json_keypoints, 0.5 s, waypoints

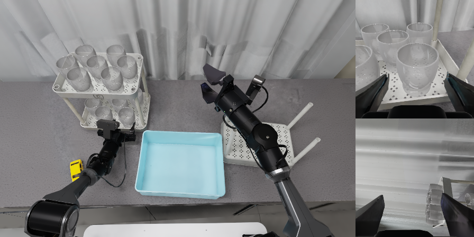R 419 -97 392, 83 56 7, 9 -2 -100, 81. L 463 217 63, 92 -18 -34, -19 -98 1, 82. Camera 1 -8 852, 52 -1 -85, -2 -100 0
{"right": {"points": [320.1, -163.9, 384.0, 414.6, -96.3, 442.6, 424.2, -98.1, 341.9]}, "left": {"points": [351.8, 238.2, 103.9, 453.0, 166.4, 63.8, 472.1, 266.9, 62.6]}}

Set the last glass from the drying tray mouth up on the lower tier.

{"right": {"points": [320.1, -163.9, 384.0, 414.6, -96.3, 442.7, 424.2, -98.0, 341.8]}, "left": {"points": [255.1, 258.5, 169.7, 359.1, 186.7, 136.7, 377.8, 288.4, 136.1]}}
